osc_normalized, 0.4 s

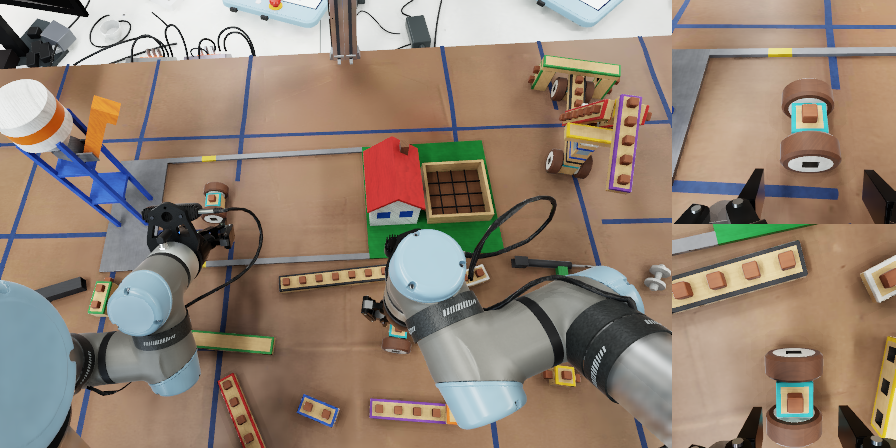R 339 -92 87, 1 0 -100, -16 -99 0, 51. L 544 276 55, 71 2 -71, 3 -100 0, 67. Camera 192 -19 828, 41 5 -91, 0 -100 -5

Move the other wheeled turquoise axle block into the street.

[-0.005, 0.002, -0.012, 0.000, 0.000, 0.000, -0.18, 0.000, 0.000, 0.000, 0.000, 0.000, 0.000, -0.53]
